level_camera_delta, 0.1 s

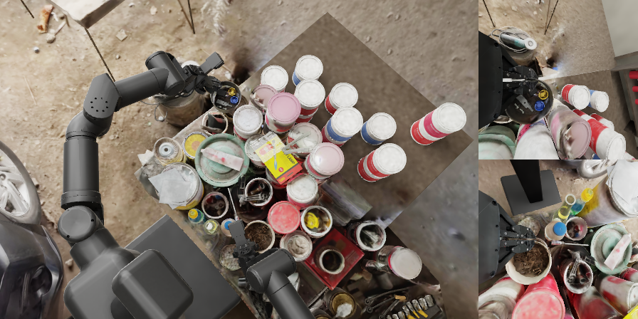R 21 1376 -21, -9 96 25, 94 0 35, 5. L -80 1378 580, 42 86 27, 54 0 -84, 6. Camera 1540, 0 98 20, 100 0 0

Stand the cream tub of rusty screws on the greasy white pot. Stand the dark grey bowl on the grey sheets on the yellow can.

R500493500500501500495 L500491501500502500494
